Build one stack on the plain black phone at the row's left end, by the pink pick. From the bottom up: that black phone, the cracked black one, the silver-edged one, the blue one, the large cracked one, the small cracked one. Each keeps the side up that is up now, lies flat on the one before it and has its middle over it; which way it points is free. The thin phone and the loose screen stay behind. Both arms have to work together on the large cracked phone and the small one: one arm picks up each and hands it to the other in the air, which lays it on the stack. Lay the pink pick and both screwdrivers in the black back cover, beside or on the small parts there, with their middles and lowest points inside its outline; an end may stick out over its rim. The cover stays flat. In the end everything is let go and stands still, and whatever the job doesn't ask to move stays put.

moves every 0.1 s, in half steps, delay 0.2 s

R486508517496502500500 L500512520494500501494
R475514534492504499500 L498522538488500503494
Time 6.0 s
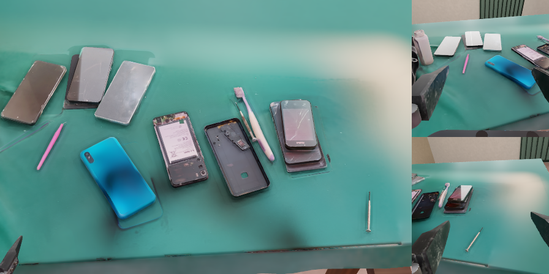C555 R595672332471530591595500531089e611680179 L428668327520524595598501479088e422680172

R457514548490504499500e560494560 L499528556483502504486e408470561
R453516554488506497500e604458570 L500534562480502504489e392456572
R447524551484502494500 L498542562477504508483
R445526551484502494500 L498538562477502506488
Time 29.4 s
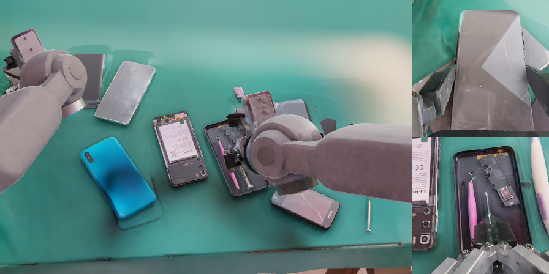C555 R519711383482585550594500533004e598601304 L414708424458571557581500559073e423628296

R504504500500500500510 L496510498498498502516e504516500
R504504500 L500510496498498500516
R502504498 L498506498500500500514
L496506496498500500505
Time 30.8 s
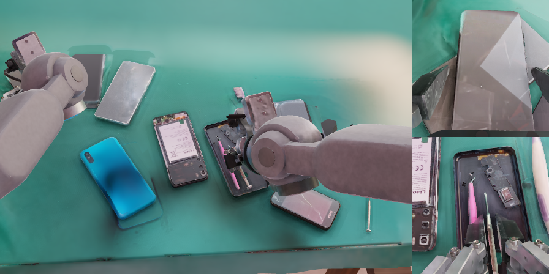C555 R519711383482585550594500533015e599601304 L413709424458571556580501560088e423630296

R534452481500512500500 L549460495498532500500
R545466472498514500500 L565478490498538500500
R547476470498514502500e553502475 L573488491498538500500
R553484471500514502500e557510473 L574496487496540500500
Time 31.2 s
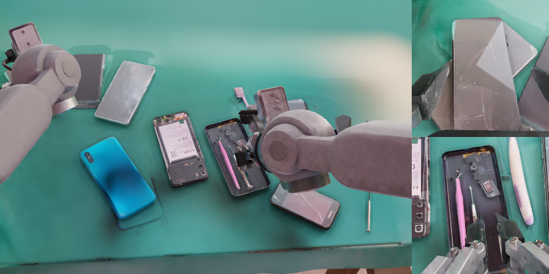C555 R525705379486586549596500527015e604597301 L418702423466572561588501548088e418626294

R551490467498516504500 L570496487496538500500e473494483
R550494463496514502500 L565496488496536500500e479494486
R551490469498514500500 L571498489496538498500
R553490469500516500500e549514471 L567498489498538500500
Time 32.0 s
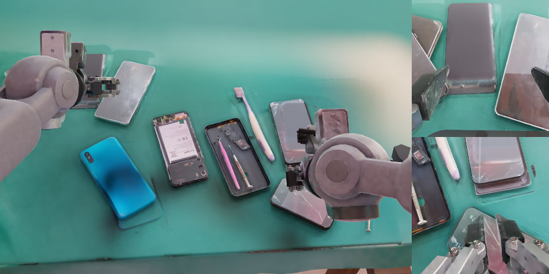C555 R549704365497588547600500506015e623600290 L446702419502575566600501496088e410621289

R553490469498516502500e544518462 L563496490498536502500e517468512
R555492469498516500500e546524460 L537498496498520500500e517468512
R551492469498516502500 L504494502
R526494480500508502500 L492498503
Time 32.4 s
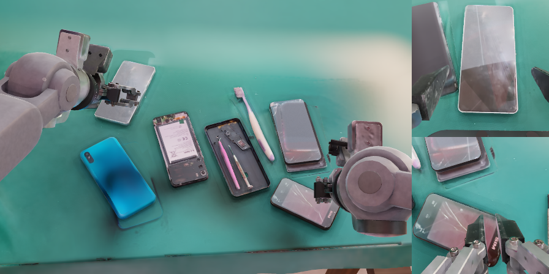C555 R560704358503589545600500495015e631602284 L459702416519577562596500471088e412617290

R526494484500508502500 L498496502
R530492485500508502500 L498496502e508478505
R534492483500510500500 L498496502e510474505
R519492492e516514483
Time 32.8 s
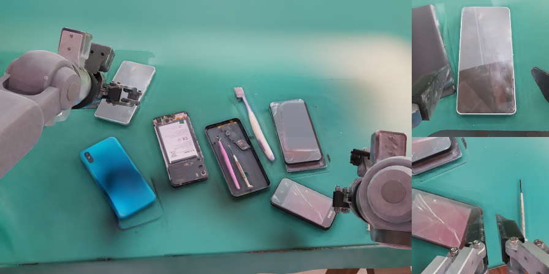C555 R568704352505590543599500487015e636605278 L459702416519577561596500471088e413615291

R513492495502504502500e514518483
R513494495500504502500
R513494493 Le512478505
R509494495500502500500 Le514476505
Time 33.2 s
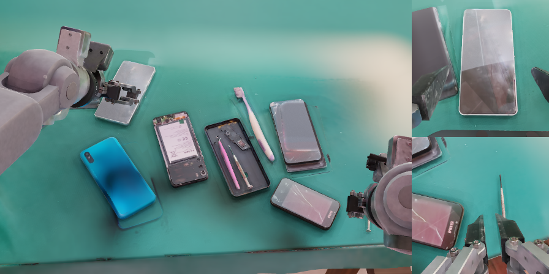C555 R573704350508590542598500482015e639607274 L459701416518576562596501471088e414612291

R511492495502504502500
R510492497
R510492499502504500500
R508492501
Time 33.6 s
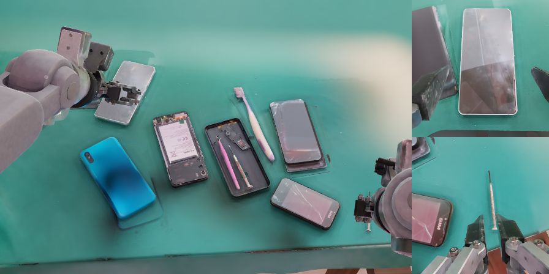C555 R575704348508591541598500480015e641607272 L459702416518577562596501471088e415610292

R502492502 Le510482505
R500492504 Le510484505
R498492504
R497492506
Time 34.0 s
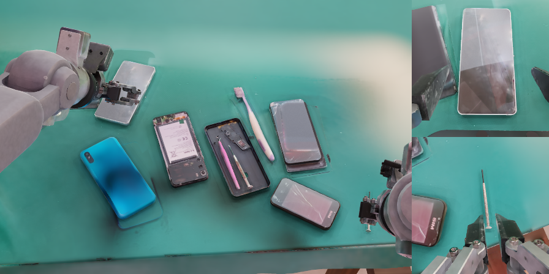C555 R577704347509591541598500479015e642608270 L459702416519576562596500471088e415609292

R497494506
R497494506
R498494504
R498496504
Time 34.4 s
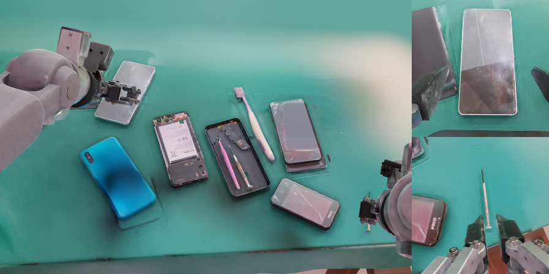C555 R577703347509591541598500479015e642607270 L459701416518576562596501471088e416608292

hold
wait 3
R504516518 L506520519
R507532535 L513540535
R510544525 L507550535
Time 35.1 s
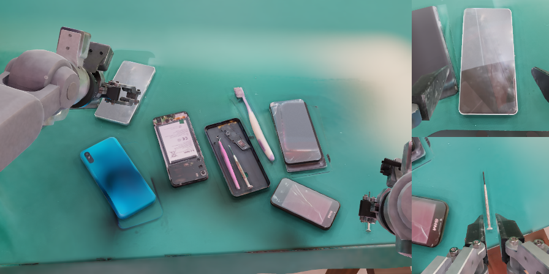C555 R577703348509590542598500479015e642607271 L459702417519576562596500471088e417609293

R507544509 L495546528
R504534500 L490532517
R504526498e502520502 L493524509
R502518496e502518498 L493514505
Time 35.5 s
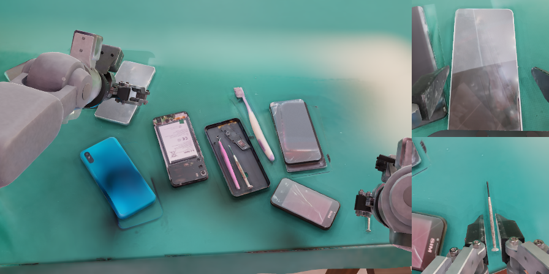C555 R577709353509590542598500479015e640609274 L462709422519576562595500470088e424614297

R502514496 L494510503
R502510496498500502485 L496508502500498502475
R503508494496500502485 L496506502500500502475
R503508492496500500491 L498504500500500500480
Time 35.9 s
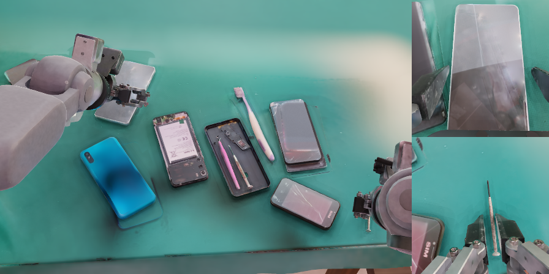C555 R577711354509590543598501479012e640611274 L462712424519576562596500471086e425617298

R503506494 L496504500500500500488
R503506494 L496504500500498500488
R503506494 L496504500500498500488
R503492494 L496494498
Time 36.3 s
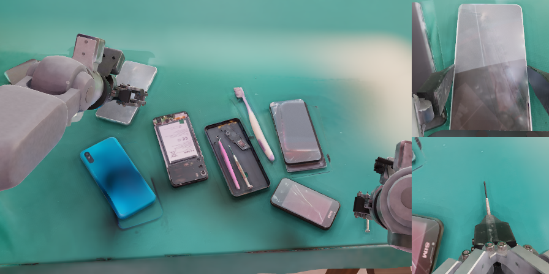C555 R577712353508591542598501479003e640611274 L462712424519576562596501470076e426617298

R502480496 L498484498
R485462507 L492468499e498472498
R470450519 L485454505e496466496
R472460521 L479458508
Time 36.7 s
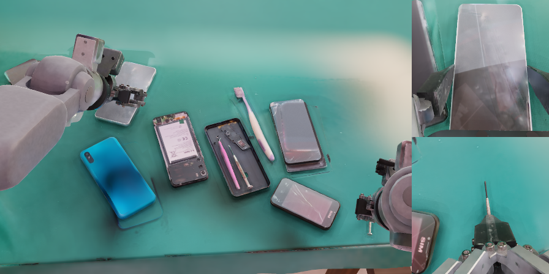C555 R578711352509591540598500479003e640611274 L461712423518577561596501471076e425616298

R488478515e500506502 L483472504
R497490508e504512496 L488482501
R497494506 L490480501
R500494504 L488480503
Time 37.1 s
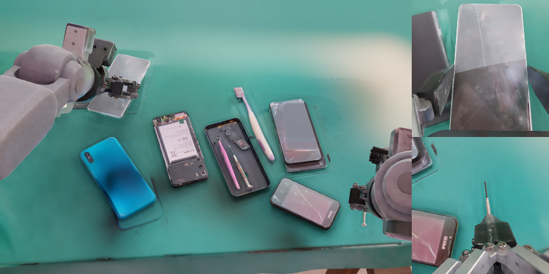C555 R575706354509591540598500479003e639610276 L459706423518577561596501471076e424612297

R499494506 L488480503
R500494504 L492484503e506482501
R498496504 L496488504e508484503
R498496502 L497490506
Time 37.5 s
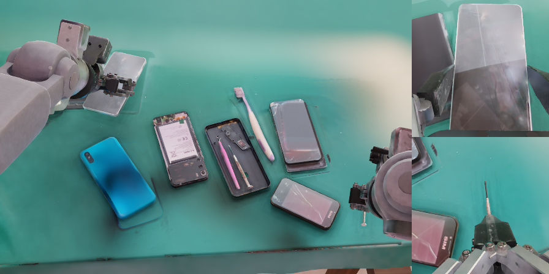C555 R575706354509591540598500479003e639611275 L457704423518577561596500471076e423610296

L502492504
L502490504
L499490506
L500492504
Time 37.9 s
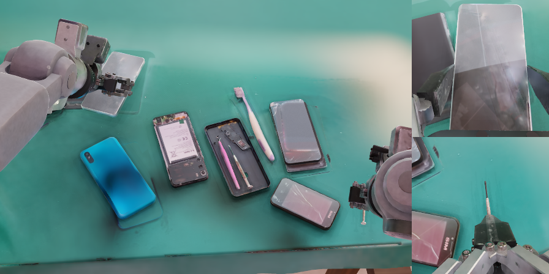C555 R574705354509591541598500479003e639611275 L456704423518577561596501471076e424609297

L500496502
hold
hold
hold
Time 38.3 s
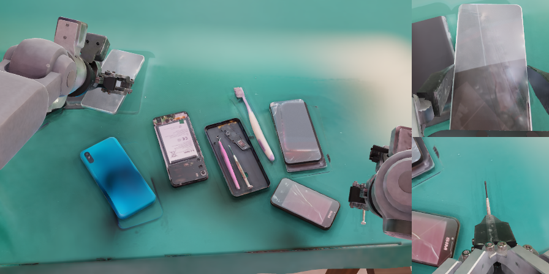C555 R574705354509591541598500479003e639611275 L456703423518577562596501471076e424608297

hold
R481500510500494500498 L478500502500488500490
R462500518500488500498 L458498502500476500490
R443500527500482500498 L444498499498468500490
R437502528500480500498 L440498498498464500490
R435504530500480500498e468518537 L440498498500462500490
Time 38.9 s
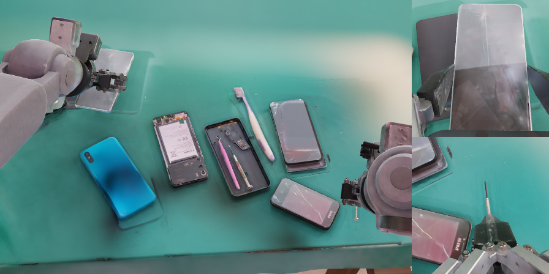C555 R570704356506591541599500484003e637611278 L450703424510576564598501483076e422608296

R435504530500480500498e468522537 L440498498500462500490
R433506528500480502498 L440502498500462498490
R433504530500480500498 L440502500500462498490
R435504530498480500498 L434500500500462500490
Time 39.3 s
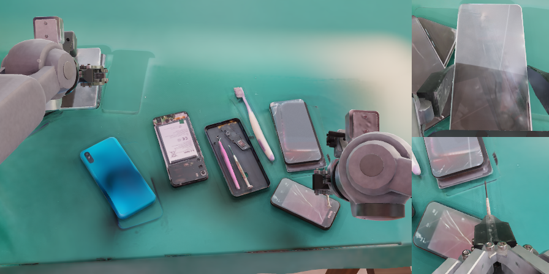C555 R557704363500591542600500499003e630612286 L438702424493577564599501510076e421609295

R435502530498480500498 L434498502500462500490
R437502530500480500498 L440502502500462500490
R435504530500480500498 L436504502500460500490
R437508528498480500498 L441512502500464500490
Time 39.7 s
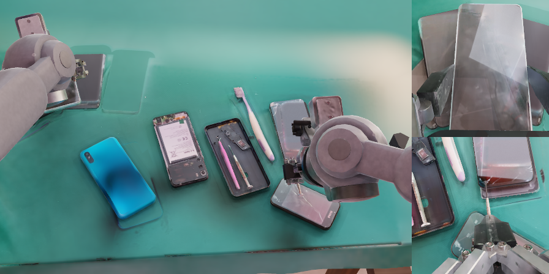C555 R544704369494591542599500514003e623612292 L425701423476577559593501537076e422612296

R445508525500482500498 L451516503500472500490
R462506518500488500498 L466514501500480500490e515538508
R471512511498492500498 L480514500500490500490e504532502
R473516511498492500498e470484515 L496518500
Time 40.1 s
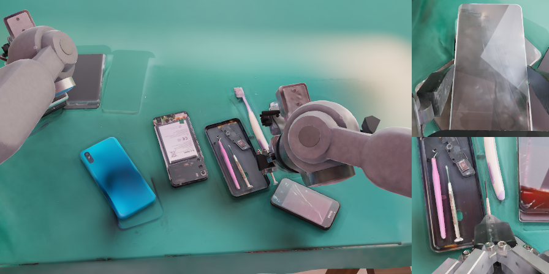C555 R533705374489590541596500527003e615612298 L415703424463577552582501557076e428617299

R475518510500492500498e470478515 L498518498
R487514511500494498498 L500514498
R493508507 L500510500
R498510504 L500508500
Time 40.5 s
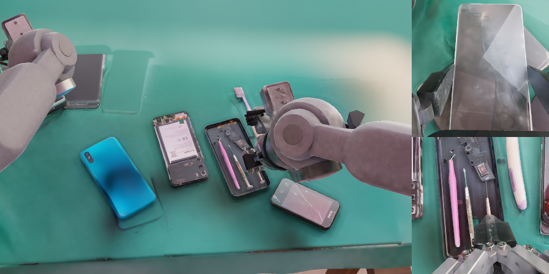C555 R527707376486591540595501532003e610610301 L413706423462577551580500559076e428621299

R498516500e487480505 L500508500
R500522498e485478505 L500508500
R504514500 L500508500
R504510500 L500506498500500502514
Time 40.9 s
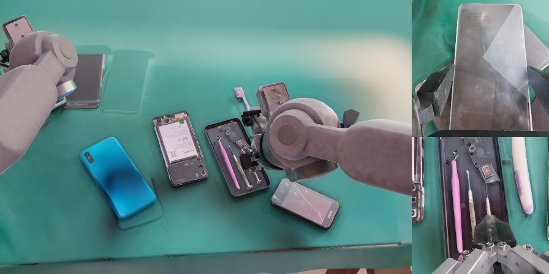C555 R526709377485591539594501533003e608609301 L413707424462577551580500559076e428621299

R502510500 L500506498500500502514
R500510500500500500514e492484501 L502506498498500500512
R500508498500500500512e492484501 L502506496498500500505
R504502498500498498510 L500504498
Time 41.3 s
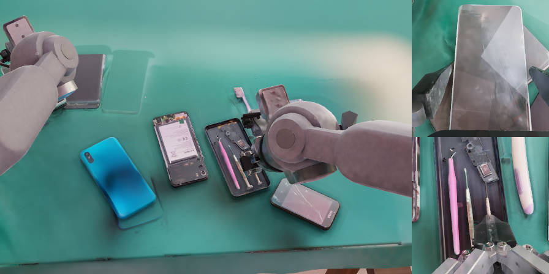C555 R526710377486591540594500533003e607608302 L413707424461576552580500560084e429622299

R502502500 L498504498
L498504498
R502504498
hold
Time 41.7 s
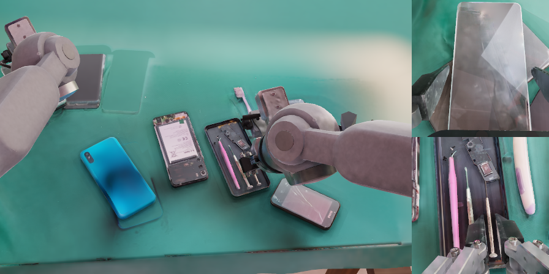C555 R526711377485591540594500533014e606606302 L413707424461577551580501560088e429622300

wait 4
R502480500 L500478498
R502460500 L502456498
R521450514510508503524 L522452482
R538450526520512506524 L542462464
R554466527522514506540 L559484452
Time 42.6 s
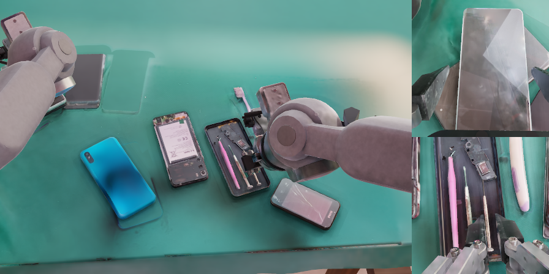C555 R528707377486591540594500533017e608604301 L413703422460577551580501560088e427619299

R558476526520514506529e547496470 L567494450500506498500e458490476
R562484526520514506540 L563500448500506500500e460500478
R562486528520514506529 L561502448
R562488526520514506523 L563506448
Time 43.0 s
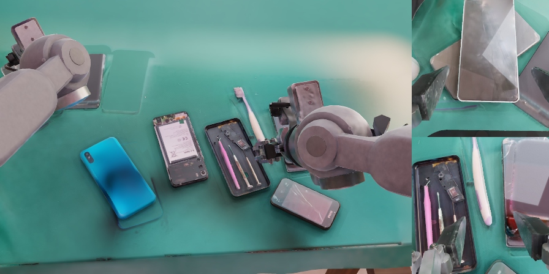C555 R538701383488583554597499524060e616603296 L421699413460576551580501560088e419615294

R562490524520514506511 L559502448500504498500
R537498512510508503500e530522481 L557498447
R512502501e515516491 L557498447
R494498499 L559500448500506500500
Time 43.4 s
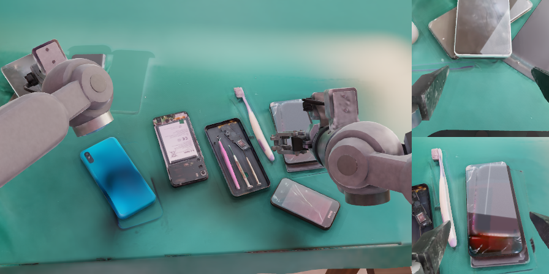C555 R550699388491575566599499515087e623605291 L431700402461576551580501560088e414614291

R498494502 L555500447e487504491
R498496502 L553500447e489504493
R498496502 L555502447
L556504445
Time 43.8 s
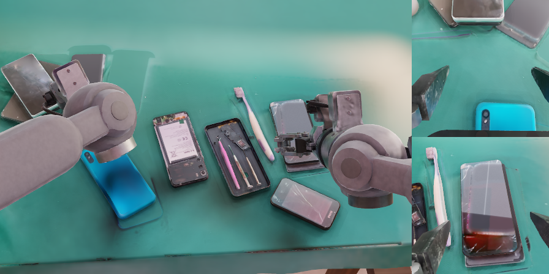C555 R551699388491575566599499514088e624607290 L440700392462576552581501558088e411613289

L553502447
L555500447
L555498447500504498500
L539498468e510472505
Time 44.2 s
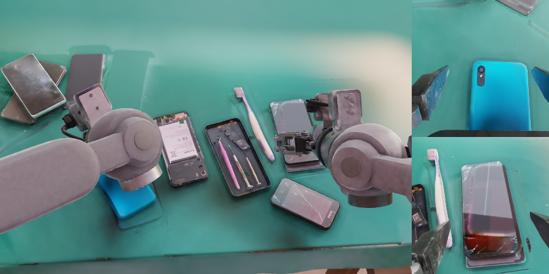C555 R550699388491575566599500514088e625607290 L450701381462577552581501559088e411613289

L533498473e513468507
L527496472
L533500467
L522500480
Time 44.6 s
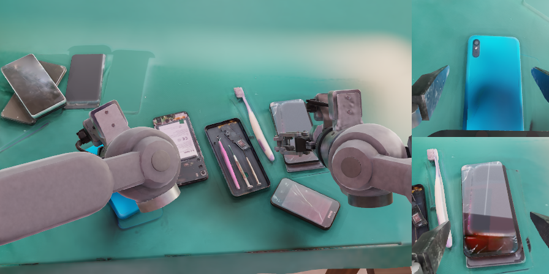C555 R550699388491575566599500514088e625607290 L457701374463577552582500558088e412610290

L518500484500504502500e516474506
L518500484e518468506
L517496486
L515498487
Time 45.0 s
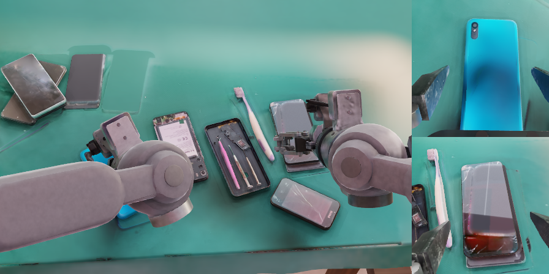C555 R550699388491575566599500514088e625607290 L461702370463577552582501557088e414608291

L513500487
L513500487
L513500487e514478503
L513498487e516476504
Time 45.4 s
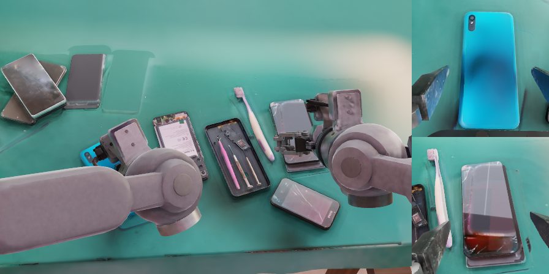C555 R550699388491575566599500514088e625607290 L463702367463577553583501556088e416605292

L509496495
hold
hold
hold
